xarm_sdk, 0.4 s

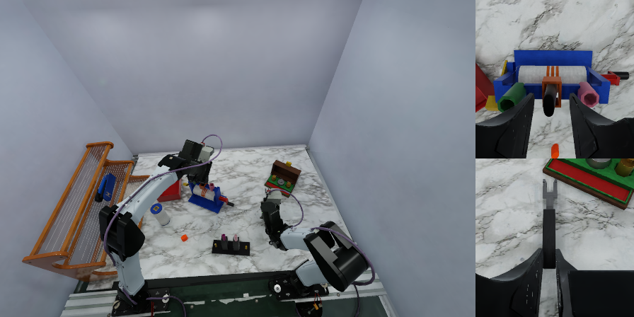R 325 -234 48, 91 -14 -39, -15 -99 1, 15. L 419 66 180, 52 -26 -81, -45 -89 0, 39. Camera -111 -68 879, 67 -4 -74, -8 -100 -2
right.set_servo_cartesian([325.0, -234.5, 48.5, 178.1, -66.9, -6.6])
right.set_gripper_position(149)
left.set_servo_cartesian([419.1, 66.1, 180.0, -179.8, -35.6, -27.1])
left.set_gripper_position(393)

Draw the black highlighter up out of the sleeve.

right.set_servo_cartesian([324.5, -230.5, 34.3, 181.4, -67.0, -9.3])
right.set_gripper_position(0)
left.set_servo_cartesian([416.7, 68.5, 175.9, -179.7, -34.8, -26.8])
left.set_gripper_position(402)
